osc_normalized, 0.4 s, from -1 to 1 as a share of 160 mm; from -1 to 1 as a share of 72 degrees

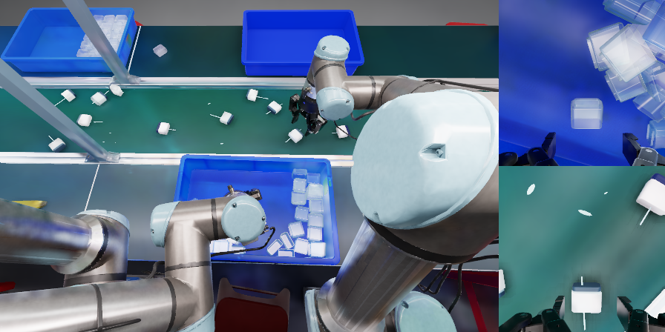R 556 -166 34, -6 7 -100, -77 -64 0, 62. L 286 57 63, 39 16 -91, -38 92 0, 75. Camera 74 -7 765, 41 2 -91, 2 -100 -1

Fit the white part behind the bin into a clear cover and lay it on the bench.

[0.002, -0.001, -0.001, 0.000, 0.000, 0.000, -0.42, 0.000, 0.000, 0.000, 0.000, 0.000, 0.000, -0.73]
